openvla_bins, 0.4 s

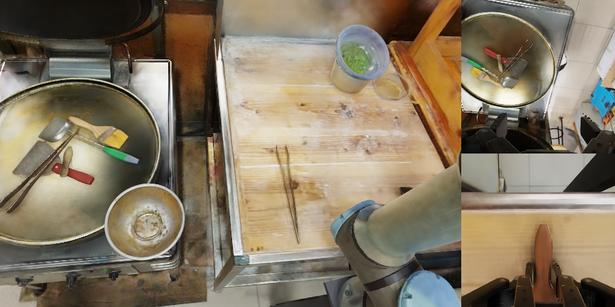R 530 165 842, -12 48 87, -99 1 -14, 24. L -567 -27 325, -22 -1 97, -96 15 -22, 87. Camera 830, 12 -48 -87

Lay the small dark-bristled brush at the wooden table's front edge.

128 128 128 128 127 126 113 128 128 128 128 128 128 255
